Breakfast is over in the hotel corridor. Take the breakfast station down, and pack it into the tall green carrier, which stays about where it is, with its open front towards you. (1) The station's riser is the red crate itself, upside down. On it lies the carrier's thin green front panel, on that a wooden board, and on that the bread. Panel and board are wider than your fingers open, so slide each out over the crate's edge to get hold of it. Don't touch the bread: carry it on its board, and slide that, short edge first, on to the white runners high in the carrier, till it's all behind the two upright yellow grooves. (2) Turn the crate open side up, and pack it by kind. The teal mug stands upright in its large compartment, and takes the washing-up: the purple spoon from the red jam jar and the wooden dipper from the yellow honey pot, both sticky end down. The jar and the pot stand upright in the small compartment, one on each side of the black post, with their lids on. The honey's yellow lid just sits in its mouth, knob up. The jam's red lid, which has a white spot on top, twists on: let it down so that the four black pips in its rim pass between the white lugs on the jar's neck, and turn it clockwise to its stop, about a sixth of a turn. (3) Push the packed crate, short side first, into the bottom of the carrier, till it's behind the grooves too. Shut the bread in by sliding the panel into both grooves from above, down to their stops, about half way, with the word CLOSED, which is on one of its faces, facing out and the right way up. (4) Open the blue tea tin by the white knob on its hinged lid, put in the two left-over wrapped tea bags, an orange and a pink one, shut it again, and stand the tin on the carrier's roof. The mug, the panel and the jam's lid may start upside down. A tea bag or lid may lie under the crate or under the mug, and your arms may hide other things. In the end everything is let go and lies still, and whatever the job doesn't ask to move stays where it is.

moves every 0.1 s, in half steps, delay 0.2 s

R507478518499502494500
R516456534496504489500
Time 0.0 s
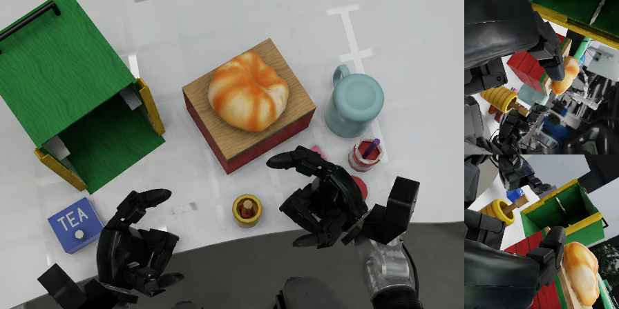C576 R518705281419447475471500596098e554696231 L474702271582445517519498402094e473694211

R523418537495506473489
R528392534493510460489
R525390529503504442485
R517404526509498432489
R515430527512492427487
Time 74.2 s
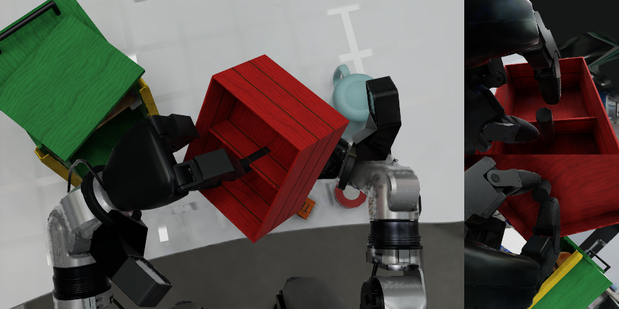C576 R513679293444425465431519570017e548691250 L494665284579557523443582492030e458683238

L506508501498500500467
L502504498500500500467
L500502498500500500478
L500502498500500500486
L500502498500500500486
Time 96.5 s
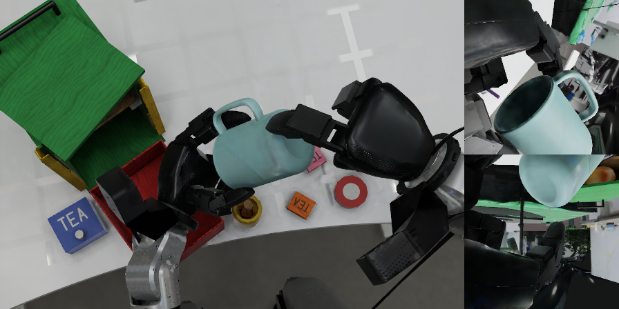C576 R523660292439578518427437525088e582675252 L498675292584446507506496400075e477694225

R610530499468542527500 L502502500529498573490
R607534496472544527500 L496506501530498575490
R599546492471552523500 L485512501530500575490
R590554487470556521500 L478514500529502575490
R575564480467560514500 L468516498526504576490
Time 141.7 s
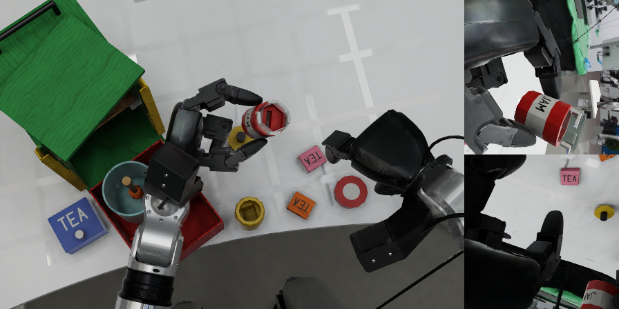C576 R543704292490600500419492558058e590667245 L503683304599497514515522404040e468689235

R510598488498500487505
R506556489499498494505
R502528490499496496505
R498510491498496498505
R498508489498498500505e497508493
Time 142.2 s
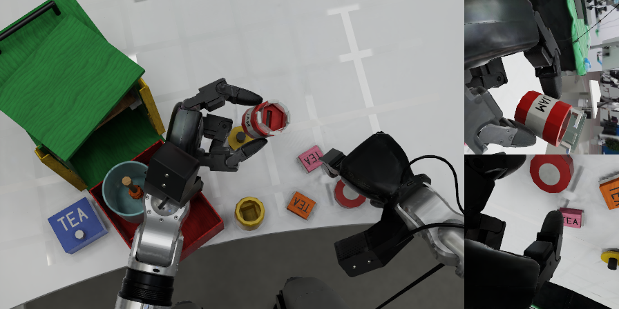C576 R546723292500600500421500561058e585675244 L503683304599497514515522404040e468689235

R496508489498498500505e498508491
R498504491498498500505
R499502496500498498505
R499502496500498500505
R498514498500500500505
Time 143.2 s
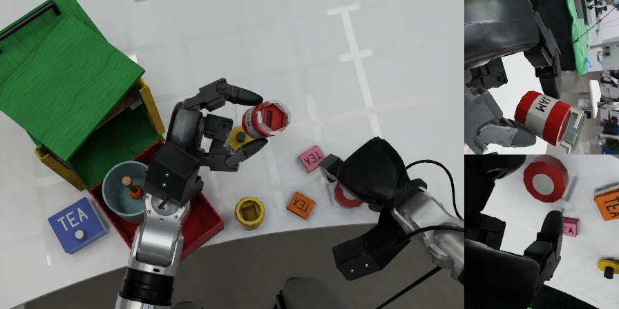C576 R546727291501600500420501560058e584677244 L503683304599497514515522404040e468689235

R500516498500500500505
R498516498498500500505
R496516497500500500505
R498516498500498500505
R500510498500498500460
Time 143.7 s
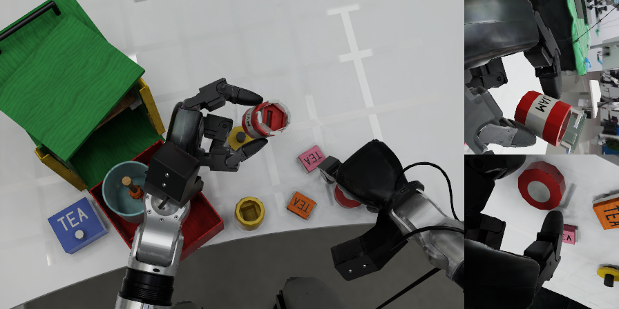C576 R546730291501600500420501560058e583679244 L503683304599497514515522404040e468689235

R498506498498498500460
R496504497498500500460
R496504497498500500460
R498502498498500500460
R498502498498500500460
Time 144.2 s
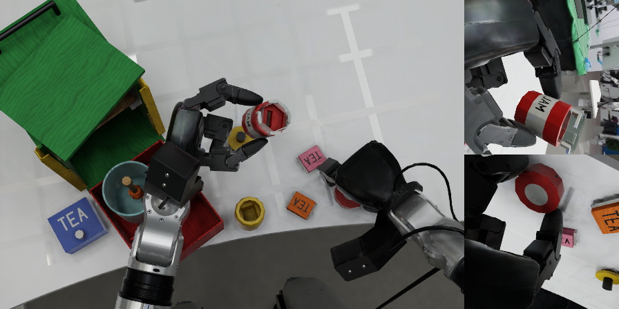C576 R546732291501600500420500560050e582679244 L503683304599497514515522404040e468689235

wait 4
R500482498
R500462498
R498420500502500502490
R499388506503502507490
R497368506502500511490
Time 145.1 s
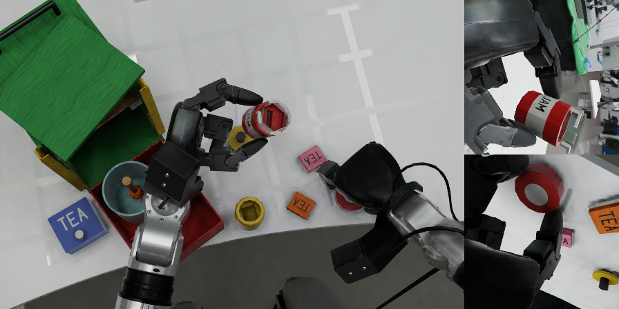C576 R546729290503600498419503559050e584677244 L503683304599497514515522404040e468689235

R493362505501498515490
R491358504501496516490
R493358505499494518490
R493358503500492520490
R491358504500488522490
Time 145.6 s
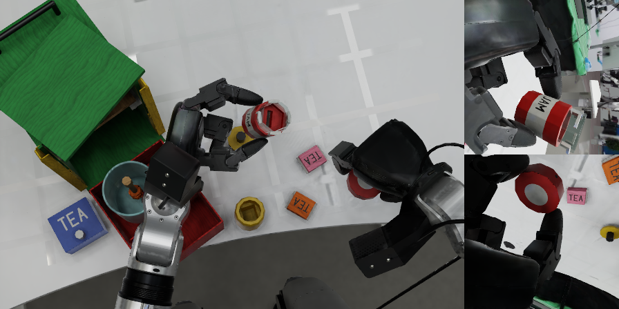C576 R547703290498600497419500558050e591666244 L503683304599497514515522404040e468689235

R489356504501486527490
R491356504501484527490
R493356505503484529490e499474514
R493354505504482531490e494480521
R491356502508478534490
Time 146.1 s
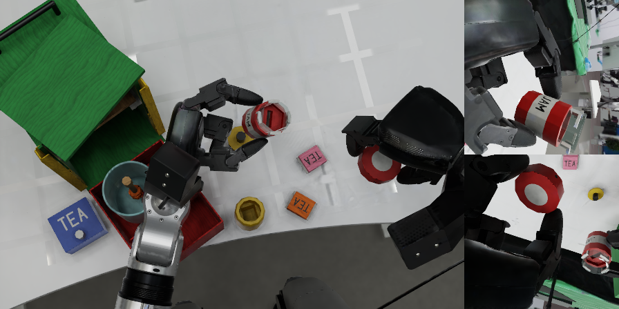C576 R545676291484598493414489551050e593654246 L503683304599497514515522404040e468689235

R492360500508476534490
R485366501514468535490
R478374500517460538490
R467422500527452528490
R459464500535448517490
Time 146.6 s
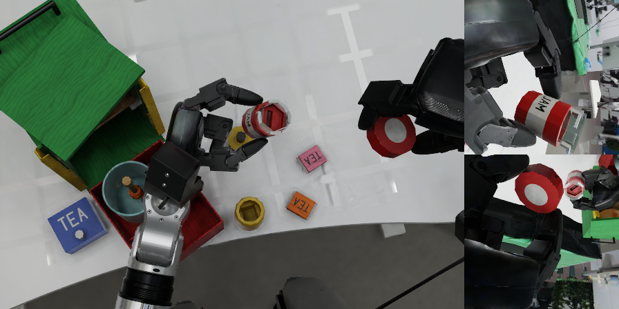C576 R541647292463593496411466530050e589651254 L503683304599497514515522404040e468689235

R453526503543450498490
R448564504550454483490
R448596504548460473490
R449602502544462470490
R449606502539466469490 L502510478498510498490
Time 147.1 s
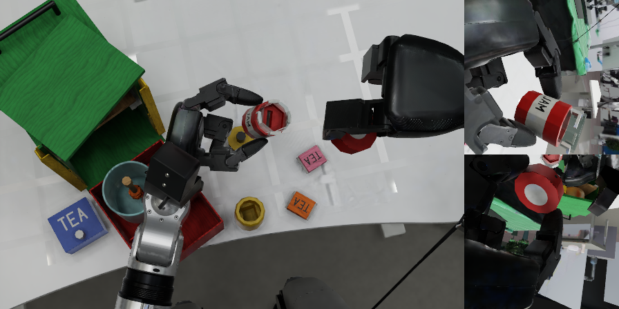C576 R530647294459591504410461483050e579656266 L503683304599497514515522404040e468689235

R449606502535470468490 L506520456499520496490
R451574503525478474490 L510512445501528492490
R455542504518484481490 L512496447502530490490
R473512503510492490490 L509490465501520492490
R487500502505496497490 L505494483501510494490
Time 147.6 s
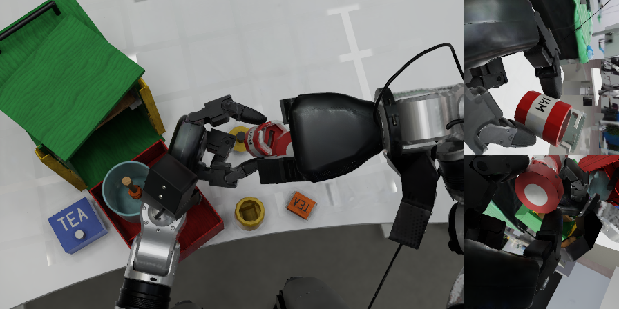C576 R518667294477595519412488454050e568664271 L504687298600496504505521402040e467690232

R500494502 L501496494
R500490502
R500490502
R498490502
R500492502
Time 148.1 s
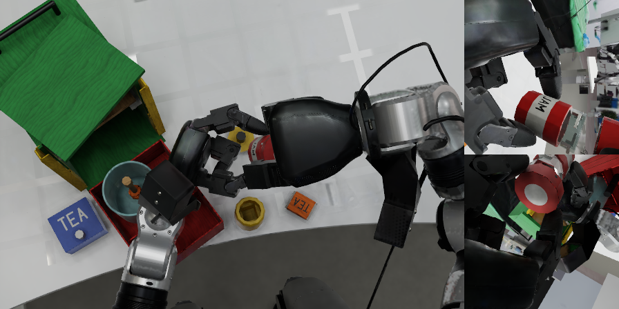C576 R515669294481596521413493452050e565664272 L505686296600494497499521402040e466690231

R500494502
R500494500
R498496500
hold
hold
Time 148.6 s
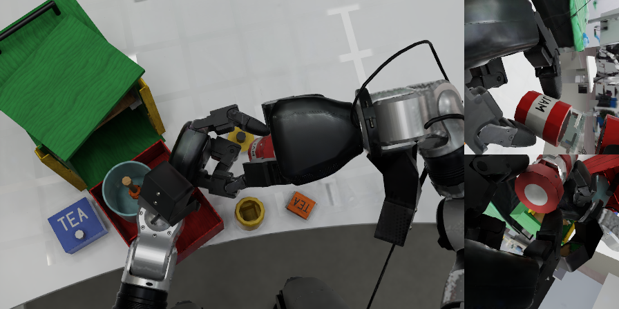C576 R515668294480596522413493452050e565664272 L505686295600493497499521402040e466690231

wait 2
R500506502500502502490
R499512504
R501516504500502502490
R501520506
R503520507500502502490
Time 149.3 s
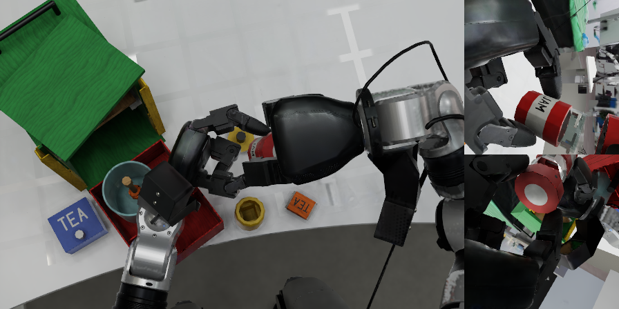C576 R515668294478595521413490452050e565665272 L505685295600493497499521402040e466690231

R503520507
R503516505
R502510502
R502508500
R502508500
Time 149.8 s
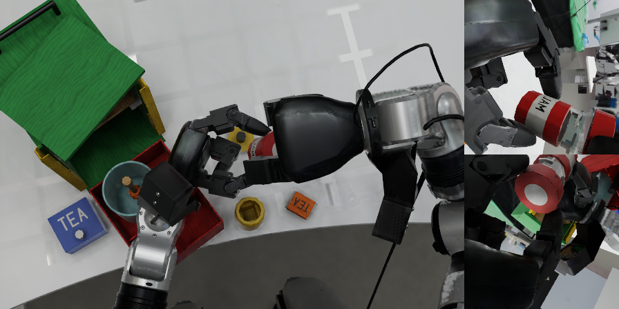C576 R515671295476595521413489452050e564667271 L505685295600493497499521402040e466690231

R502508500
R502508500
R502506500
hold
hold
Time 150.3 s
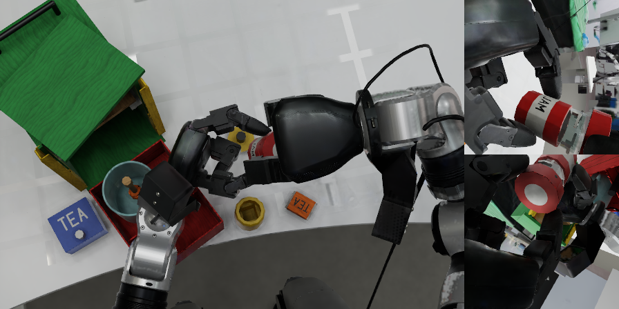C576 R515671295477595521413489453050e564667271 L505685295600493497499521402040e466690231

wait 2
R498506502498506502490
R498512502496512501490
R495514503495516503490
R495510505497518504490
R495514505497518504490
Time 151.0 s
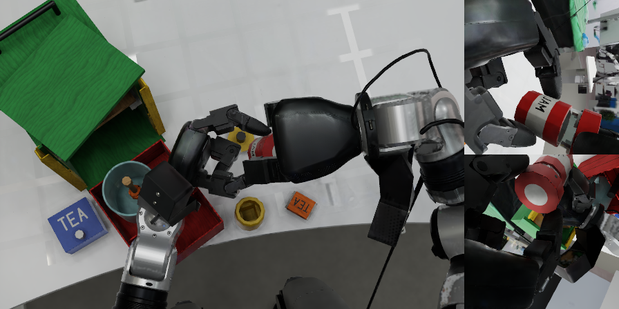C576 R515673295477595520411488456050e564669270 L505686295600493497499521402040e466690231

R495512505497520504490
R497506504497522504490
R499502504497522504490
R500500502493532505490
R500500502490544508490
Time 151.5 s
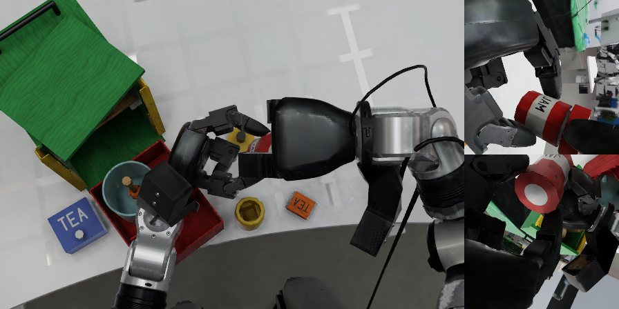C576 R514676295477595521406484470050e565674267 L504686295600493497499521402040e466690231

R500500502488552508490
R502500502488554508490
R502500502488554508490
R502500502488554510490
R502500502488554510490
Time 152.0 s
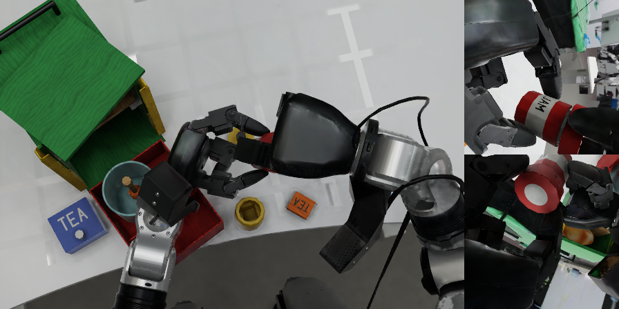C576 R514676294477595521403476503050e564681261 L504686295600493498499521402040e466690231

R502500500488554508490
R500502500488554508490
R500504498488554508490
R500502498489546506490
R502500498491538504490
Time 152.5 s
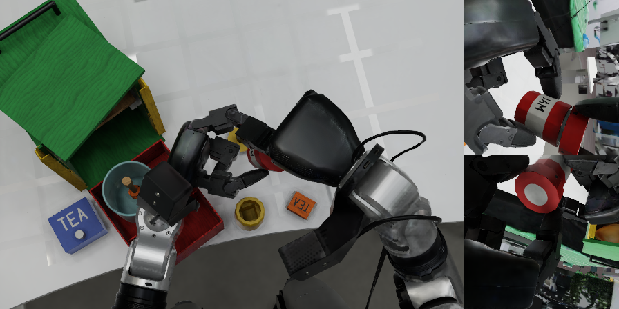C576 R515676294477595521414470542050e557688255 L504686295600493498499521402040e466690231

R502496498495522503490
R503492496500510500490
R501492496e488502500
R499496496e488502498 L500504500
R498496498 L498506500
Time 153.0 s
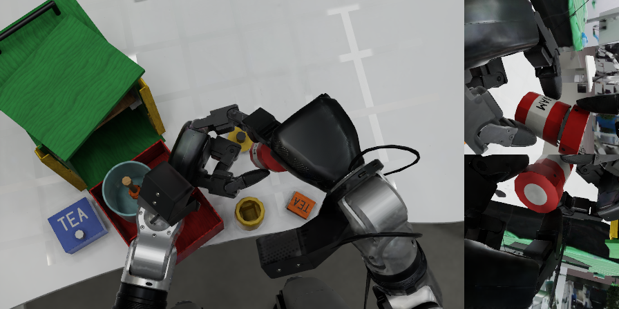C576 R515676293478596520425471560050e552690253 L505685295600493497498522402040e466690231

R498498498 L498506500
R498498498 L498506500
R498498498 L500506500
R498498498 L500506500
R496498497 L498506500
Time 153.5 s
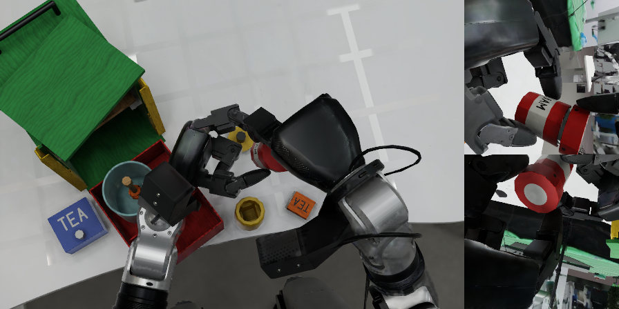C576 R515675293479596520426471560050e551690253 L505685295600493497498522403040e467690231

R496500497 L498506500
L498504500
hold
hold
hold
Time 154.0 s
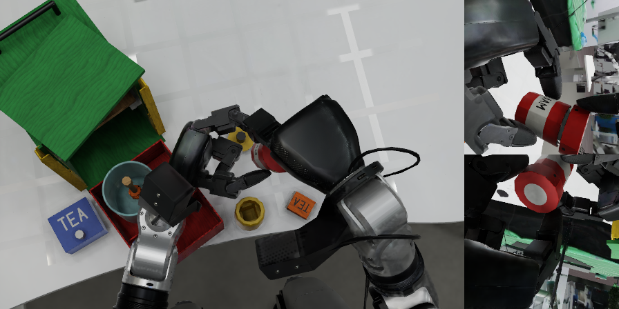C576 R515675293480596521426471560050e551690253 L505685295600492496498522403040e467690231

L500502502500500502525
L500502502500500502525
L500502502500500502521
L502496498502502500513
L502494498504502499509
L502494498502502498507
L502494498502502498506
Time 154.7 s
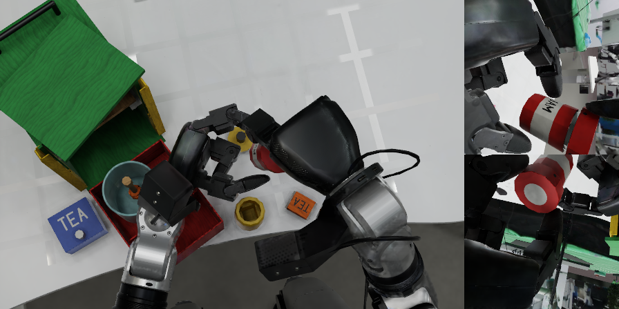C576 R515675292478595522426469559050e550690253 L505686295600493498499520402051e466690231

L502498500500500500506
L502498500500500500505
L487498502500500500505
L475500501500500500505
L467500502500500500505
L469500502500498498505
L475498503
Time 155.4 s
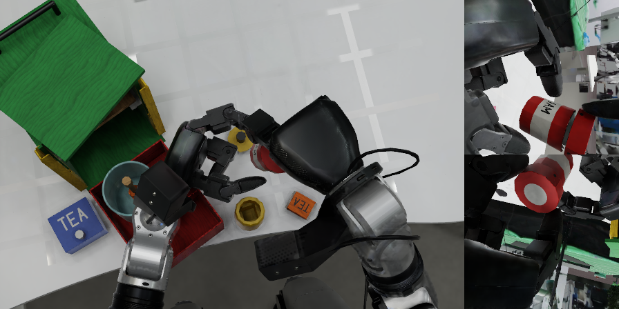C576 R515675292479595521426470560050e550690253 L503686295600494496498521402054e466690231

L477498502
L477500502
L477498502
L477500504
L483500503
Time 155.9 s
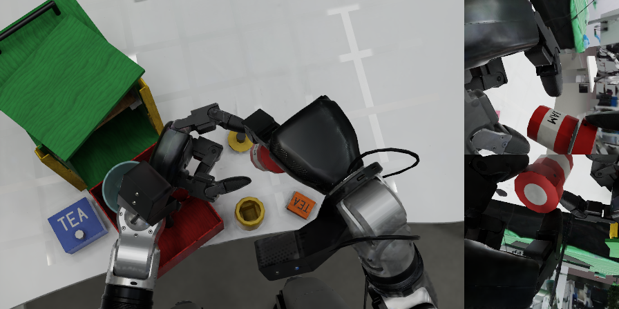C576 R515675292479595521426470560050e550690253 L498686295600494496498521402054e464689231

L489498502
L493498503
L493498503
L493498503
L494498501
L496498501
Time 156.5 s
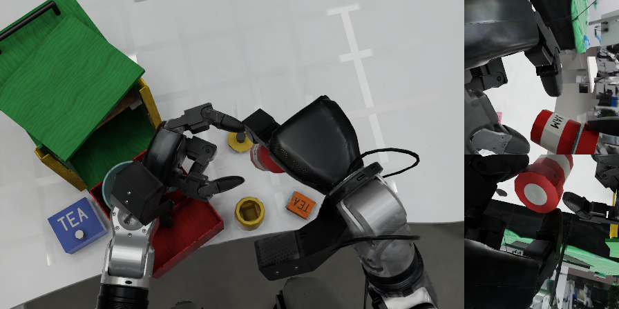C576 R515675292479595521426470560050e550690253 L497686295600494496498521402054e463689231

hold
hold
hold
L491482492499492504500
L482462486499482508500
L452462462498464522500
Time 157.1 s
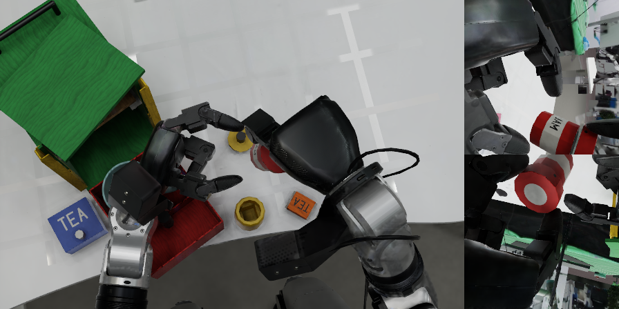C576 R515675292479595521426470560050e550690253 L496686296600493498499521402054e462689229

L429470444496450532500
R503490496499486496490 L412490430496444544500
R503480493498470491490 L410498428497446548500
R490492476497450485490 L403510431496448554500
R475512463493438482490 L399516432493450558500
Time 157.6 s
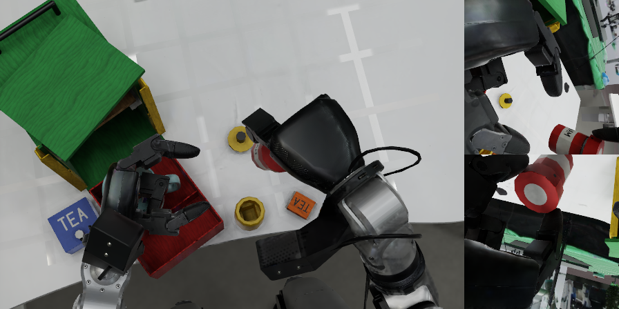C576 R515674293480596521423471557050e551689254 L483682284595514527524519405054e454686212

R447534449494432480490 L397518433492454562500e479436406
R423542443494432478490 L395520431492456564500e486430412
R407548442496438481490 L395518431492464564500
R401548442495444483490 L395512433494468562500
R398548446495450485490 L409506446494476552500
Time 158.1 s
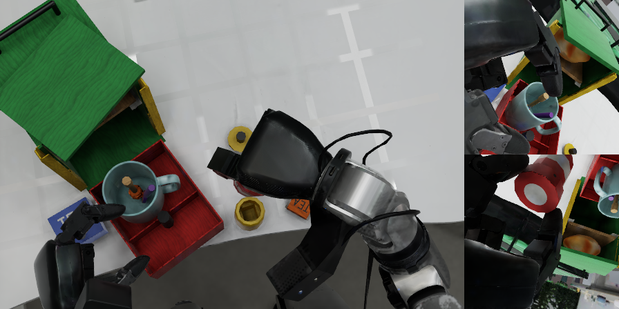C576 R506677286487599511403485519050e552685259 L463687268568553551546524415054e450675191

R398548450497454485490 L423502457496482542500
R399552454497458485490 L450500474497490526500
R400554457497460485490 L470500486499494516500
R421554467496464487490 L485500493499498508500
R442552475498468489490 L489504494497498506500
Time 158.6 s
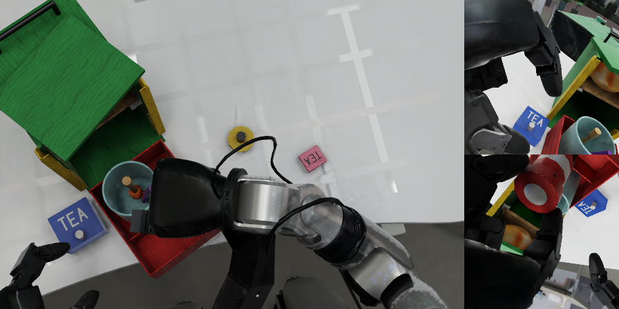C576 R483687276494600505402495483050e541682262 L450689258544570557549535420054e452666181

R470534486497482493490 L489506494497496506500
R485514491498492498490 L489506492495496505500
R495500495 L491504494497498506500
R494494497 L494502497
R494494497 L498502500
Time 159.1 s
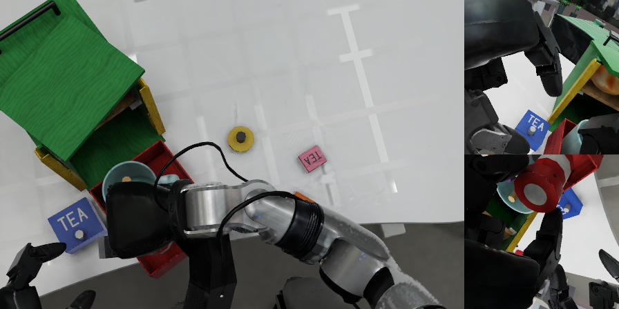C576 R474695273501600503405503468050e534679263 L449689258542571557548536420054e452666181

R494494497
R496494497
R498496500
R500496500
hold
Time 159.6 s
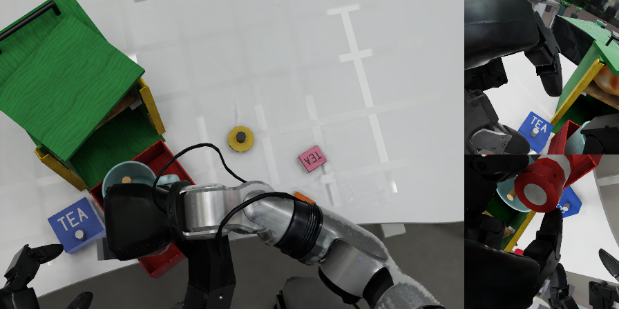C576 R474695273501600503406502467050e533679263 L448689258541572557548536420054e452666180

hold
hold
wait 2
R498516498498498502490
R498532498498496502490
R498548500
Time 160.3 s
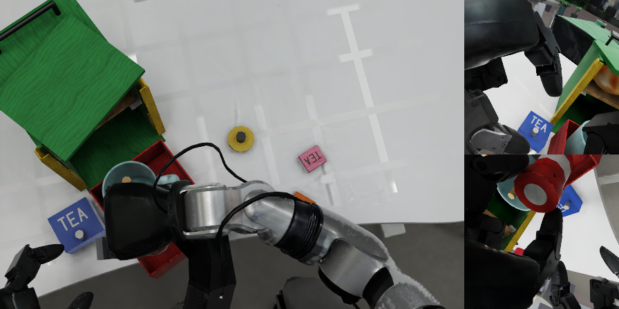C576 R474694273500600503406501467050e533679263 L448689258541571557548536420054e452666181

R502556502
R504546503
R504538503
R504534503
R504532503
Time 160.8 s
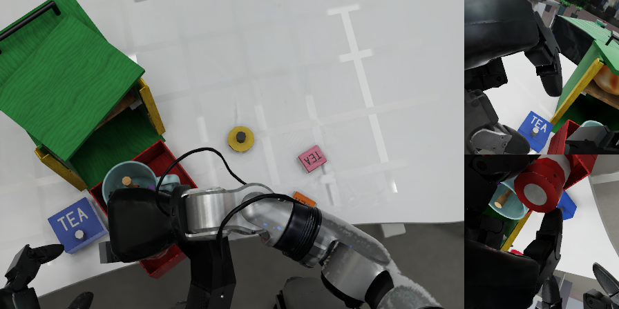C576 R473702273498600502406499465050e534680262 L448689258541571557548536420055e452666181

R504530501
R504526501
R504524501
R504524503
R504524503
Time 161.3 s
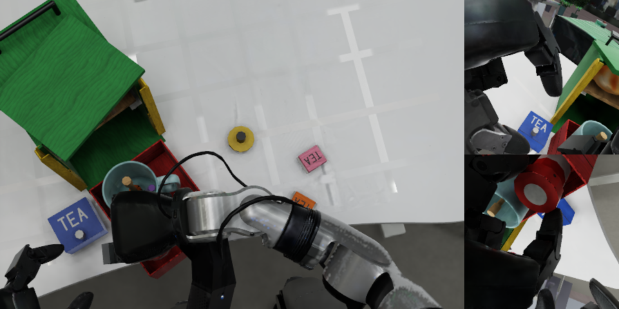C576 R473706273498600502406499466050e535681261 L448689258541571557548536420055e452666181

R504518501502500498514
R504512501502500498514
R504508499500500498512
R504506501500500498508
R504506501500500498507
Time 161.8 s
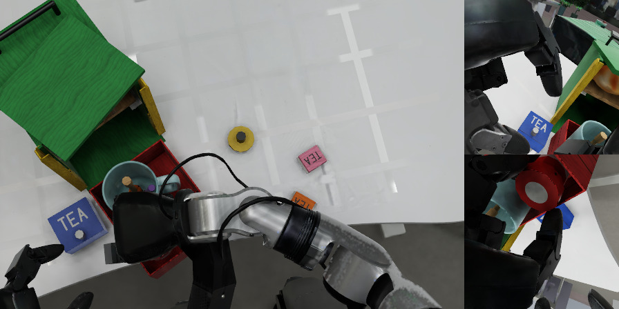C576 R473709273498600502406499466051e535681261 L448689258541571557548536420055e452666181

R504506501500500498506
R504506499500500498506
R502506498500500498506
R502504500502500498505
R500502500502500498505
